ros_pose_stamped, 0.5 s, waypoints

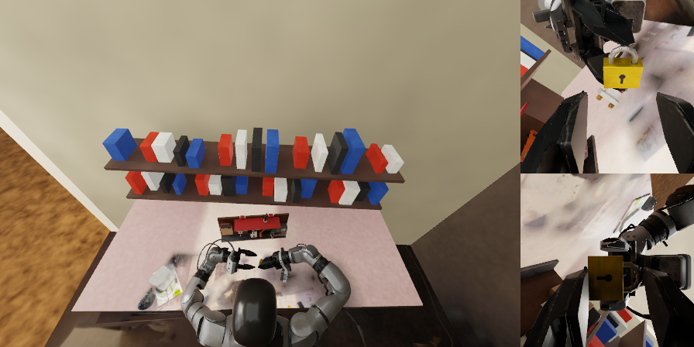R 242 -7 137, -10 87 -48, -68 28 67, 37. L 257 29 129, -7 -100 -7, -68 9 -73, 49. Camera -69 12 1021, 70 1 -72, 4 -100 3
right_pose: {position: {x: 0.2424, y: -0.0073, z: 0.1373}, orientation: {x: -0.342, y: 0.788, z: 0.490, w: 0.147}}
right_gripper: {position: 0.0375}
left_pose: {position: {x: 0.2569, y: 0.0287, z: 0.1293}, orientation: {x: 0.246, y: -0.687, z: 0.627, w: 0.273}}
left_gripper: {position: 0.0489}

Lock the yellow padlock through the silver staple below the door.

right_pose: {position: {x: 0.2424, y: -0.0072, z: 0.1372}, orientation: {x: -0.342, y: 0.788, z: 0.491, w: 0.147}}
right_gripper: {position: 0.0266}
left_pose: {position: {x: 0.2540, y: 0.0010, z: 0.1267}, orientation: {x: 0.244, y: -0.689, z: 0.624, w: 0.275}}
left_gripper: {position: 0.0498}
